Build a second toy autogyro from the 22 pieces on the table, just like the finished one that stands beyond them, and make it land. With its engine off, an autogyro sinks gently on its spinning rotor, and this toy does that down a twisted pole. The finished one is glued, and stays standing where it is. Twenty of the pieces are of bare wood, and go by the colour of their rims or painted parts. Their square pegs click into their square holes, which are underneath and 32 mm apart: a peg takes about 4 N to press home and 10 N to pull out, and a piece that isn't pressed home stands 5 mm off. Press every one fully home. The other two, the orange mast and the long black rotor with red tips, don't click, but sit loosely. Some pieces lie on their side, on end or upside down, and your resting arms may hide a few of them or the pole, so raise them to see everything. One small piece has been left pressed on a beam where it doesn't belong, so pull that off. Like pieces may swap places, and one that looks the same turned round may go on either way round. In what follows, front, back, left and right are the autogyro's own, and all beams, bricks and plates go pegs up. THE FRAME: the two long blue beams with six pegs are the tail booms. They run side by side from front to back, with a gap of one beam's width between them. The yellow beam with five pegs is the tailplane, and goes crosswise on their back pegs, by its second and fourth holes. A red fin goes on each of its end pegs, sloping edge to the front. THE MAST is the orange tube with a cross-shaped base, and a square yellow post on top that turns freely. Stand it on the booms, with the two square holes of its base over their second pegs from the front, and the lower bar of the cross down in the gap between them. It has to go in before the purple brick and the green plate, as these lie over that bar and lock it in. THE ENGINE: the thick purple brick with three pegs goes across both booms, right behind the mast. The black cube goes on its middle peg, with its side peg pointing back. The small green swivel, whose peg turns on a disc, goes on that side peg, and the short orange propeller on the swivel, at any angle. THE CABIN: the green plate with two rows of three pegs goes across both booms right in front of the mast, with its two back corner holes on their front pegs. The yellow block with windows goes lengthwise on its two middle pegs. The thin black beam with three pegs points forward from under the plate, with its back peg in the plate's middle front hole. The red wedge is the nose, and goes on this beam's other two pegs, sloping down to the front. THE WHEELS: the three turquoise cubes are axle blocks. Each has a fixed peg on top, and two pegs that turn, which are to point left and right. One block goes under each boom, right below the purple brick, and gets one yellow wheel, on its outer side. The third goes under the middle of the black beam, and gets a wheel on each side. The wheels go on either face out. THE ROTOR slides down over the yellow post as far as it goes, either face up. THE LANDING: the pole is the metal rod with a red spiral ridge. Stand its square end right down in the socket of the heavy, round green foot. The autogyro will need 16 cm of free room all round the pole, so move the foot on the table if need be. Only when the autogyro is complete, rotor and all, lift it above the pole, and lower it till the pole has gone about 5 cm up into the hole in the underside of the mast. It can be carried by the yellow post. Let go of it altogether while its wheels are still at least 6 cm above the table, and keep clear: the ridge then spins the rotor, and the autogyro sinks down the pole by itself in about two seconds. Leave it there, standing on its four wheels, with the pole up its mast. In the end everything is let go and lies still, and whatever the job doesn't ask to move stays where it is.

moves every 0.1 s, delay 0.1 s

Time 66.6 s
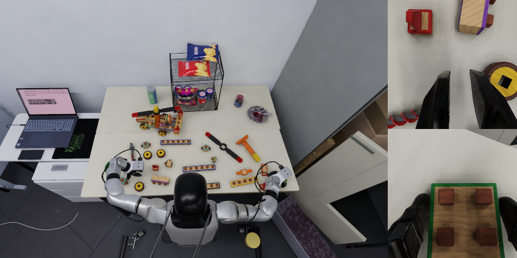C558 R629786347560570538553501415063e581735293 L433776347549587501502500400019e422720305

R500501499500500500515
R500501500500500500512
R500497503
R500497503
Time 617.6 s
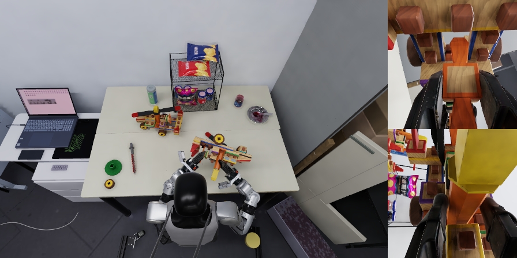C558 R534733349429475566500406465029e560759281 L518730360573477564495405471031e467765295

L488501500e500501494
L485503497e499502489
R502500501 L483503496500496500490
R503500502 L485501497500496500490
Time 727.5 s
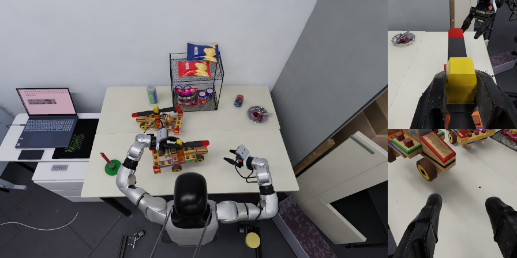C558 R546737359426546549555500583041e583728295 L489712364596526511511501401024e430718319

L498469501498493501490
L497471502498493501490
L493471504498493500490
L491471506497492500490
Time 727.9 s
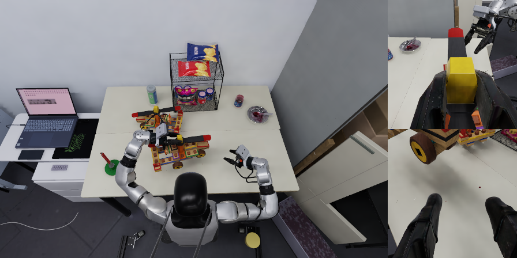C558 R546737359426546549555500583041e583728295 L490700362595527515515502401025e431711320

L491475506497493500490
L481480508497492501490
L471484511496490502490
L472489511497489502490
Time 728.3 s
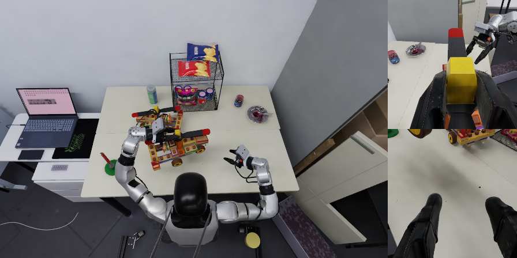C558 R546737359426546549555500583041e583728295 L487688362595525519519502402025e433704320

L466496514497486502490
L461504515496483502490
L467505514497485501490
L466506515498484501490
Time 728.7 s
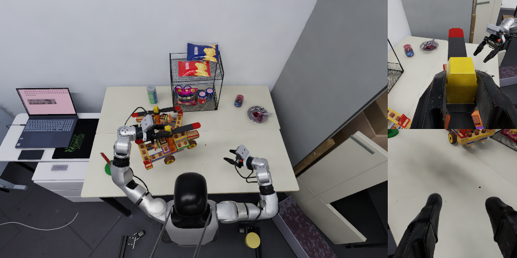C558 R546737359426546549555500583041e583728295 L476684364591526532532502405025e431700317

L464507515497483501490
L456507517497479501490
L455509518497478501490
L458510517496479501490
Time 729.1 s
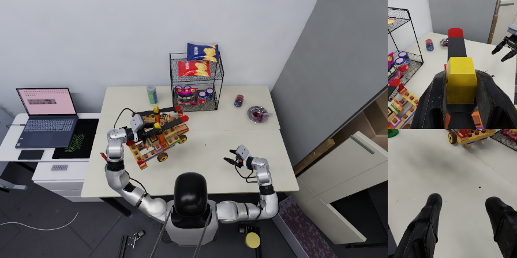C558 R546737359426546549555500583041e583728295 L465683367584525547549502413025e429700313

L459510517496478501490
L459509516496478501490
L459509515497478501490
L460509514497478501490
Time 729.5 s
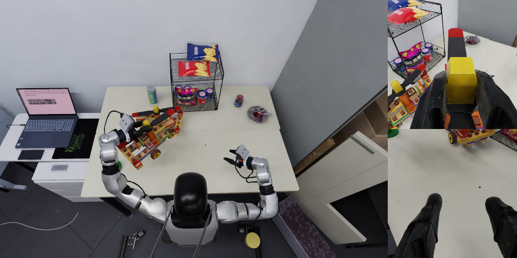C558 R546737359426546549555500583041e583728295 L453684371572525565567501425025e427700309

L461508513497478501490
L461508512497479501490
L461508511497479501490
L461506509498478501490
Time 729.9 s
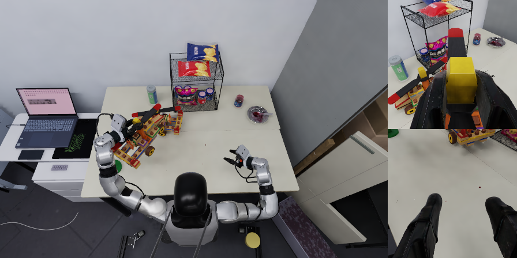C558 R546737359426546549555500583041e583728295 L442684374556526579581500442025e426700307

L461506507498478501490
L462507506498478501490
L464507504498479501490
L466507503498480501490
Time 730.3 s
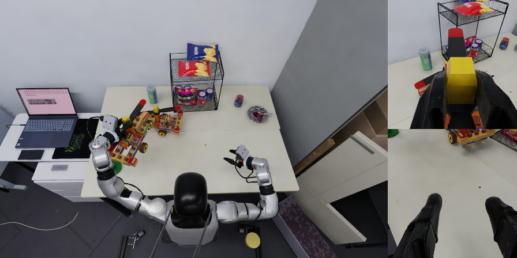C558 R546737359426546549555500583041e583728295 L430684376536525590593499464025e425700305

L467506501498480502490
R485501501501497504540 L467506500498480502490
R470502502503495508540 L467506499498480502490
R471502501503495507527 L476505499498486502490
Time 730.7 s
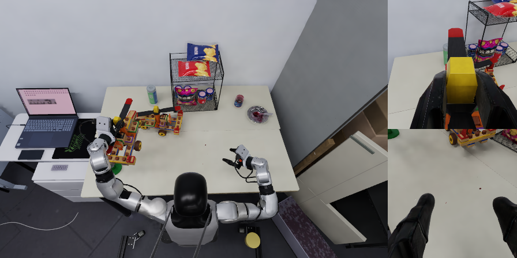C558 R544737359424543549554500584065e583729295 L420685376515526595599498485025e425700304

R468503500502494508507 L479504498498488502490
R464503501503493509500 L478504497498487502490
R459503501504492511500 L475504496499485502490
R458504501504493510500 L475503495499485502490
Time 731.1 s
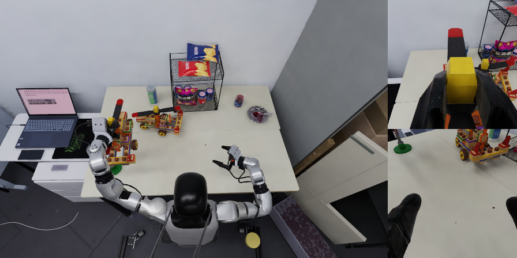C558 R532737360417533545549503587082e580736299 L413685375502527596600498499025e424700303

R456503501504493510500 L477504495499486502490
R458503501504493509500 L477503495499486502490
R458504501504492510500 L477503495499486503490
R457504501505492510500 L475503493499485503490
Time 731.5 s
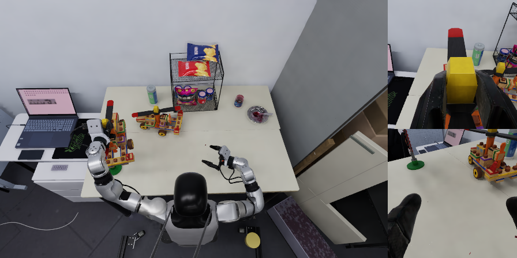C558 R518739361410520540541505591082e574743303 L407685373488527596599497513025e424701303

R459503502505492510500 L476503493498485503490e498499493
R458503502505492509500 L476503492498485502490e499498492
R457503501505492510500 L476503492499485502490
R458503500504493510500 L476506494498485502490
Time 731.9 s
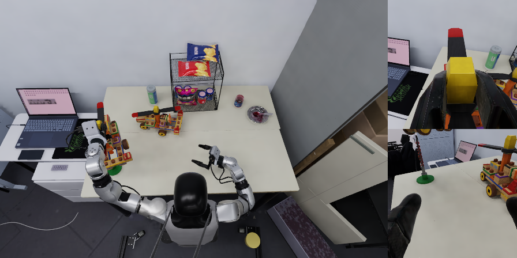C558 R504740362406506533533505594082e566750308 L401685370474527593596497528025e424700301

R457503500505493510500 L476505492498485502490
R456502500505492510500 L476502490499485502490
R457502500506492509500e472506514 L478503491499486502490
R461502498505492508500 L479504491498487502490
